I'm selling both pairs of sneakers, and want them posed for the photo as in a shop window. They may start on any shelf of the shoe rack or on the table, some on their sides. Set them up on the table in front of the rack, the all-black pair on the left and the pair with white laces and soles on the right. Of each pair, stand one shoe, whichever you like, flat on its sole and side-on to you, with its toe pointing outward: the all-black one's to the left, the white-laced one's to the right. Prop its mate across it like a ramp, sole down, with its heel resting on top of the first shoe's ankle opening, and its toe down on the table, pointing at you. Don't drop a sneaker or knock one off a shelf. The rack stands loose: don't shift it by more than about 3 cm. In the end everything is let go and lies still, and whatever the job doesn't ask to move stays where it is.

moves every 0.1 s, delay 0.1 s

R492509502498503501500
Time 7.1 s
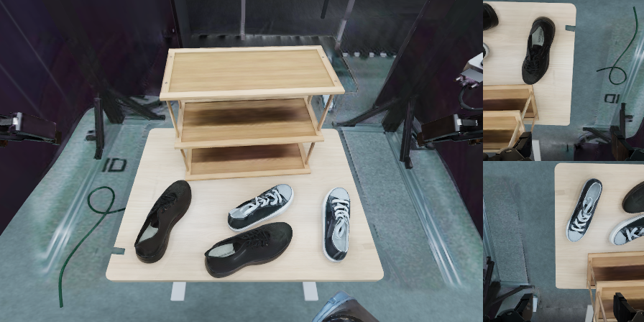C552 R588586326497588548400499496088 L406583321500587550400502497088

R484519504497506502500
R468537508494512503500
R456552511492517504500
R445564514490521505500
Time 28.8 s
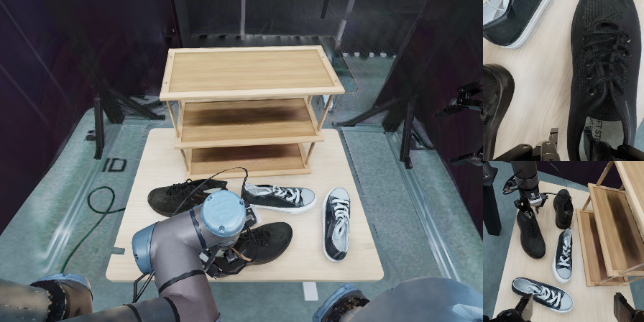C552 R587586326450584523499472596088 L484674308491598518544520413031

hold
L500498500500500500480
L501497499499500500490
L500494499506499504490
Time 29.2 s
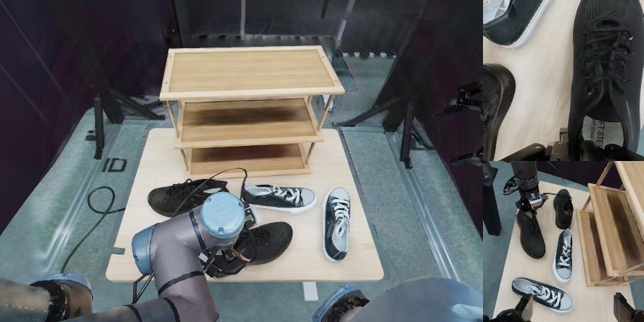C552 R587586326450584523499472596088 L483675309491598519544521413010

L500491500514499507490
L501485501519499510491
L500481502523500511493
L500471502519500509493
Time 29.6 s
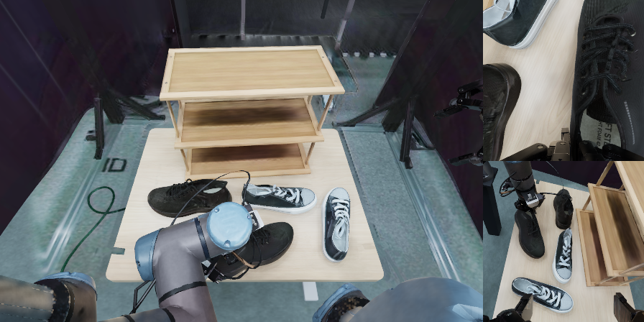C552 R587586326450584523499472596088 L483673308486595527543531415007

L500462501513500506493
L500467501508500503493
L501475501504500501493
L501484501
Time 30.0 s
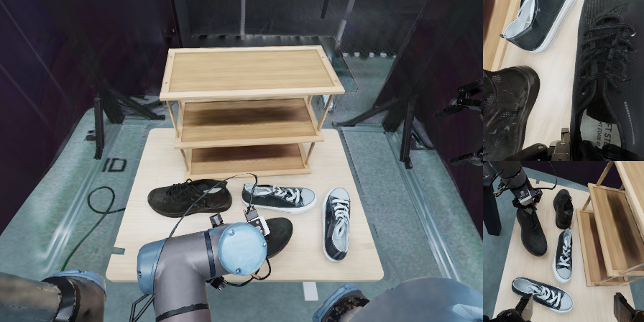C552 R587586326450584523499472596088 L483666309480590539541544420007

L501491501
L501495501
L501497500
L501498500
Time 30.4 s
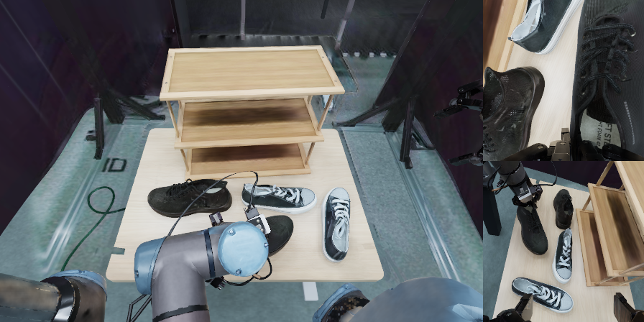C552 R587586326450584523499472596088 L483664309480589540541545420007

hold
hold
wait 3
L500497504501508502493
L499493508502516504493
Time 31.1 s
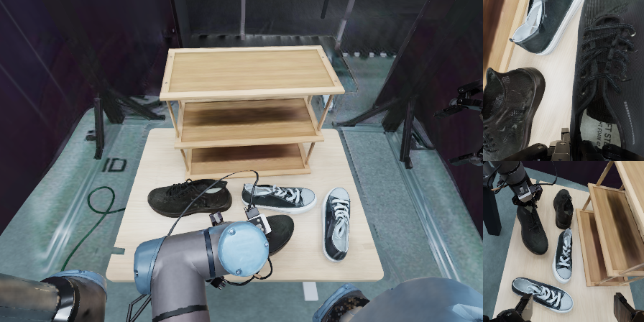C552 R587586326450584523499472596088 L483663309480589540541545420007

L499486516505532508493
L497481522507544512493
L497477526508555514493
L497474529509561516493
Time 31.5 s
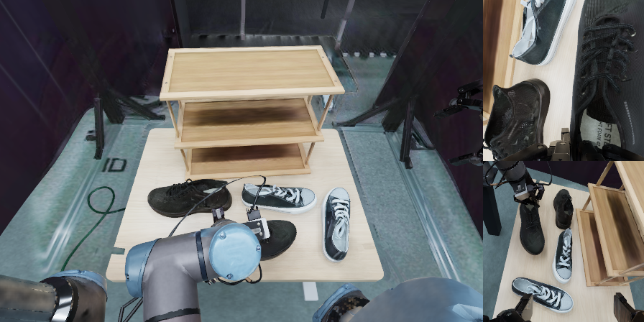C552 R587586326450584523499472596088 L483660312485587547520549415007

L496473530510564517493
L496472531510564517493
L496472530511564517494
L496472530511564517494
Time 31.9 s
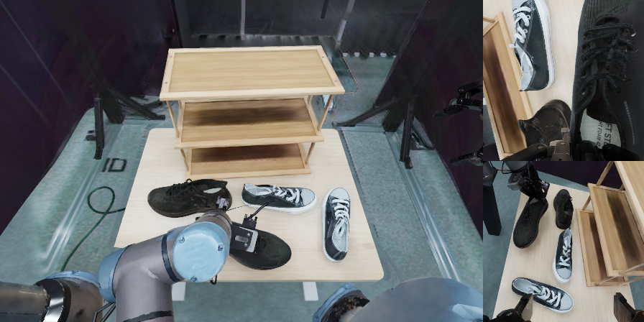C552 R587586326450584523499472596088 L483654319501583556470554421007

L496472530511564517494
L496471530511565517494
L496471530511567517494
L496470531511568518494
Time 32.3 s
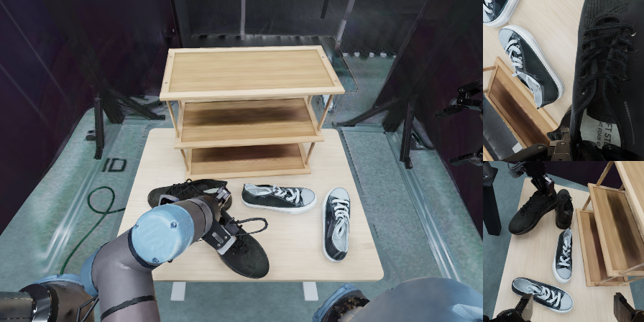C552 R587586326450584523499472596088 L482649325518580557432552449007

L497473529511565516494
L497477528511561515494
L497490523509550511494
L498503517507537508494
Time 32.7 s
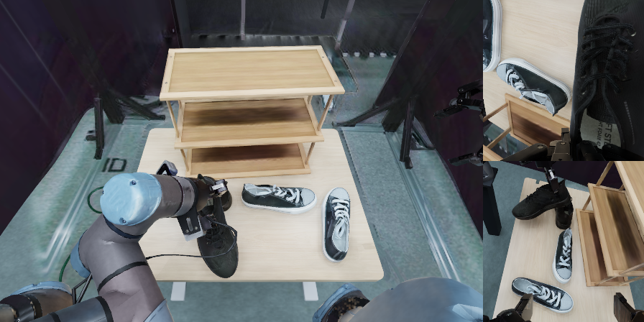C552 R587586326450584523499472596088 L481643331534580549410544491007

L498508511505524505494
L499508506503513503494
L500506503502507501494
L500503502501503501494
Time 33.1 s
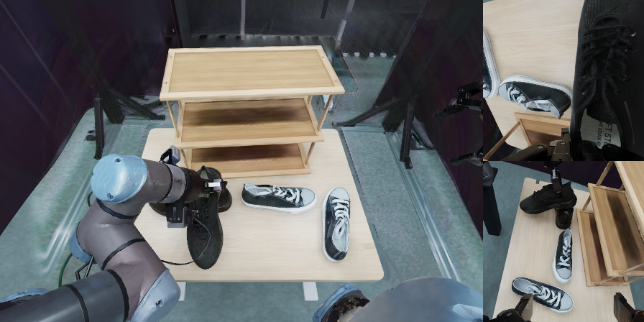C552 R587586326450584523499472596088 L481644334541580544409538515007

hold
hold
hold
hold
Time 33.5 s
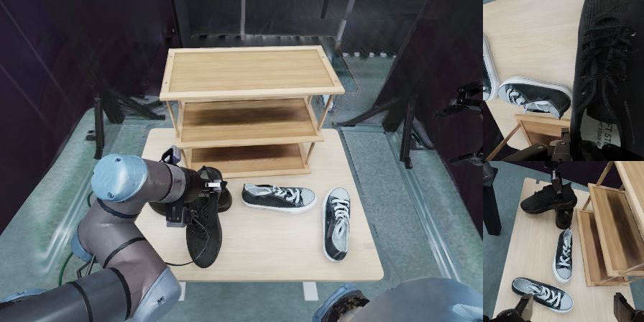C552 R587586326450584523499472596088 L481645335541580544409538517007

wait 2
L501509501
L502519502499500500494
L502524502
L501527501
L501521501499500500518
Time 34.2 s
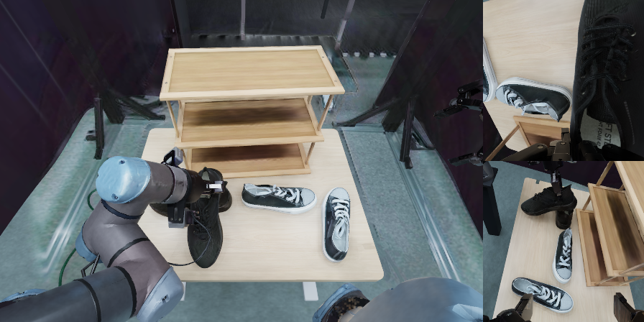C552 R587586326450584523499472596088 L481648335541580543409538517007

L500516500499500500518
L500510500500500500518
L500506499500500500518
L500504499500500500512
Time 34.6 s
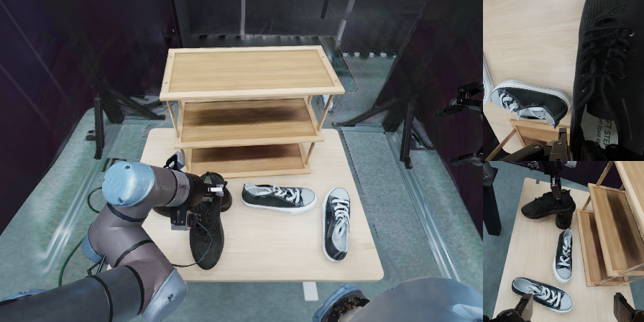C552 R587586326450584523499472596088 L482652336542580543409538517018

L498504499
L498504499
L498504498
L498504498
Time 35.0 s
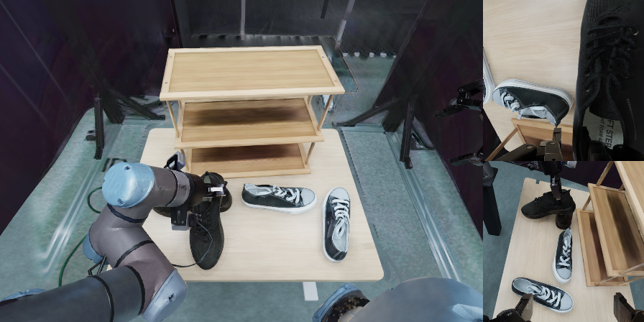C552 R587586326450584523499472596088 L482651336542579544409539517024

L498504498
L498504498
L498504498
L498504498
L498504498
L498504498
L498504498
L498504498
R498511500501496497500 L492494492
R496521500501492494500 L486484486
R492542501502484489500 L472467480498499501500
R489558502503478484500 L462452476498499501500
R486572502504473480500 L446441477496500500540
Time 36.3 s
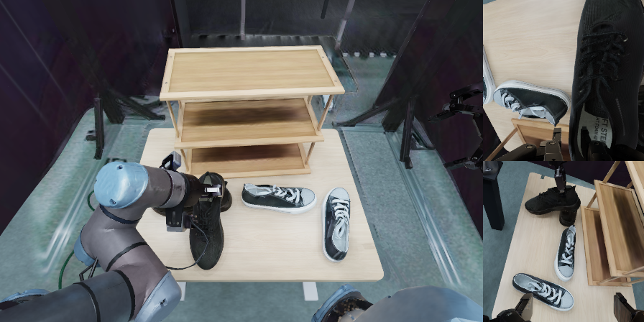C552 R586590326453586521492472596088 L479648333542580543409538517024

R484582503505470478500 L433433480495501500540
R483587503505468477500 L424429483494501499540
R482590503506466476500 L418427485494501498540
R482591503506466475500 L415425486493501498540
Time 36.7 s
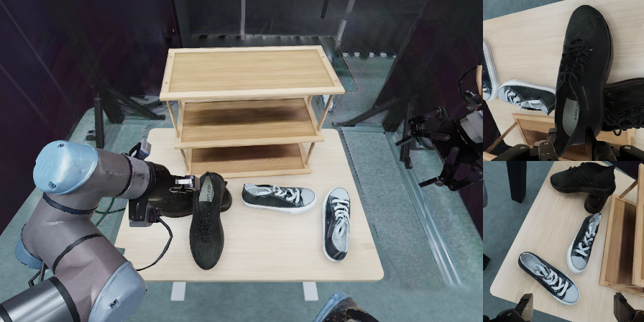C552 R583609327464592515465472589088 L465633329542582540409539516042

R482591503506466475500 L413424486493501498538
R482591503506466475500 L413424486493502498524
R482591503505466475500 L412424486493502497524
R482591503505466475500 L413424486494502497517
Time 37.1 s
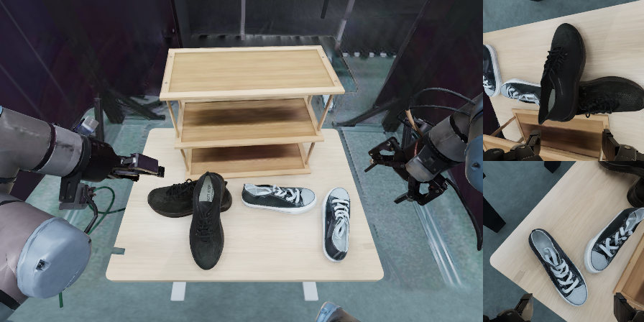C552 R579631327480597511436478574088 L444615326543583535410541514076

R482591503505466475500 L413424486494502497505
R483586503505468476500 L418428487494501497500
R484581503505469478500 L423433488494501497500
R486568502504474481500 L435443490495501498500
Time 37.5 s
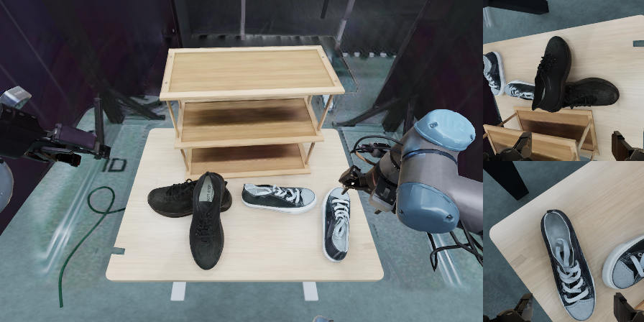C552 R575653329497599513415491552088 L423597323545584530411543513087

R488556501503478484500 L446453492496501498500
R492538500502485489500 L463468494497501499500
R495524500501491493500 L477480496
R497513500501495497500 L488489497
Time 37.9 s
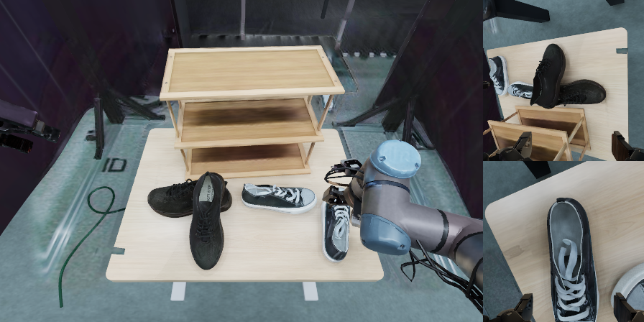C552 R572667329508598516406502535088 L410585321547584526412545513087

R498507500 L495495498
R499503500 L498498499
R499502499
hold
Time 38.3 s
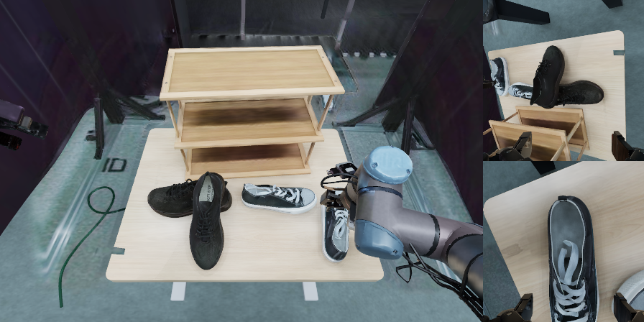C552 R572669329510598517405504532088 L407583320547584525412546512087

hold
hold
hold
hold
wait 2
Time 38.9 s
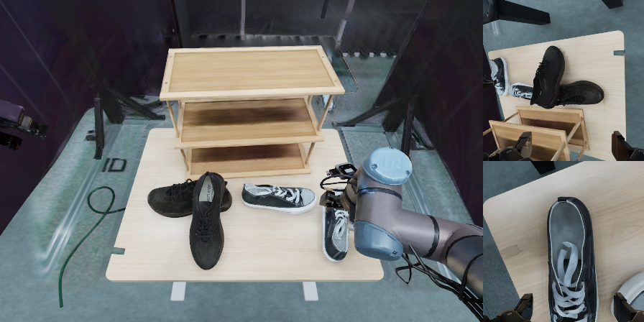C552 R571669329509598517405503531088 L407583320547584525412546512087

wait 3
R500514503501500502500
R500528505501501504500
R501540507501501504500
R502548507501500503500
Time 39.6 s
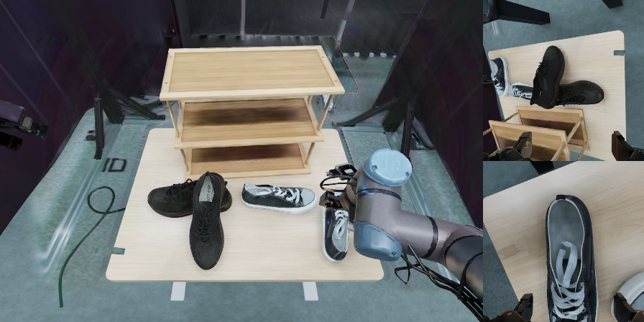C552 R571672330508598518405502532088 L408583320547584525412546512087

R502546507
R502543506
R502531504
R501521502
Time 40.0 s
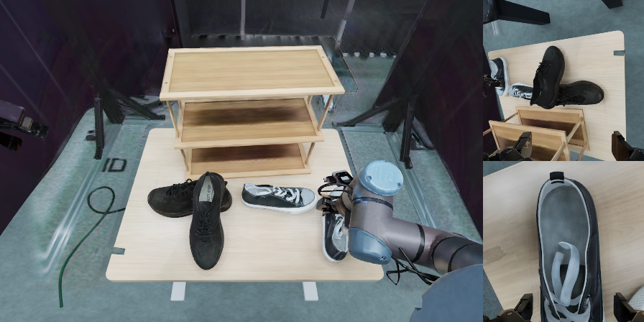C552 R572682331506598518405500532088 L408583320547584525412546512087

R501511501500500500460
R500505500500500500460
R500502500500500500460
hold
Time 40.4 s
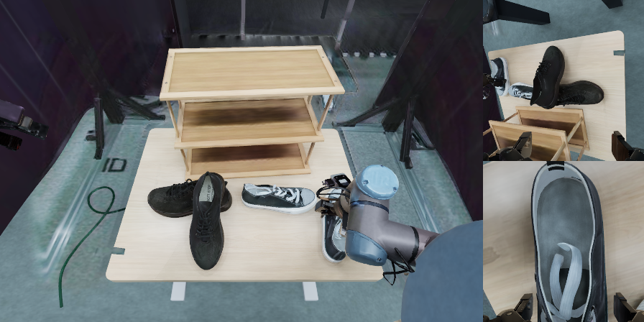C552 R572686332506598519405500532082 L408583320547584525412546512087

R500489499500500500460
R500478499500500500460
R500468499500500500460
R501461501500500500460
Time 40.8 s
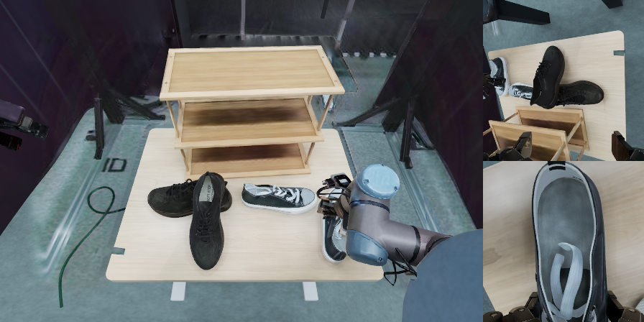C552 R572684332506598518405500532073 L408583320547584525412546512087

R501468501
R501477501
R501486501
R500493501
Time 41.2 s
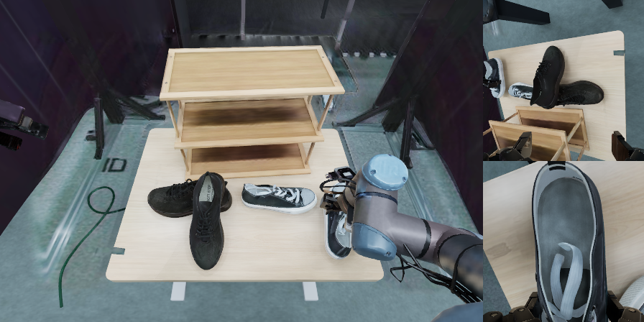C552 R572677332506598518405500532073 L408583320547584525412546512087

R500496501
R500498501
hold
hold
